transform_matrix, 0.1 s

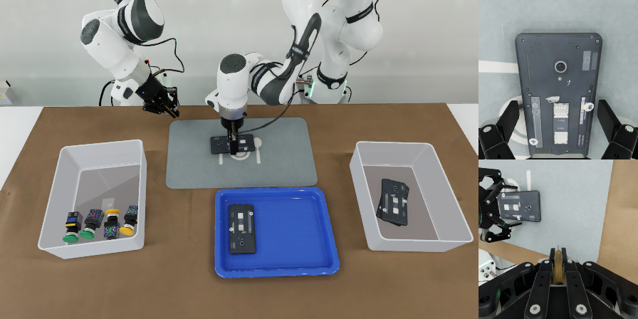R 318 -209 116, -4 47 -88, 6 -88 -47, 11. L 363 -20 5, 0 0 -100, -100 -7 0, 87. Camera 1037 -33 853, -58 3 -81, 3 100 2
right matrix: 0.998 0.059 -0.035 0.318 0.069 -0.879 0.472 -0.209 -0.003 -0.473 -0.881 0.116; gripper: 0.011
left matrix: 0.072 -0.997 0.000 0.363 -0.997 -0.072 -0.002 -0.020 0.002 0.001 -1.000 0.005; gripper: 0.087

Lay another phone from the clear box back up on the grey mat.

right matrix: 0.998 0.059 -0.035 0.318 0.069 -0.879 0.472 -0.209 -0.003 -0.474 -0.881 0.116; gripper: 0.000
left matrix: 0.072 -0.997 -0.002 0.363 -0.997 -0.072 -0.015 -0.019 0.015 0.003 -1.000 0.024; gripper: 0.088
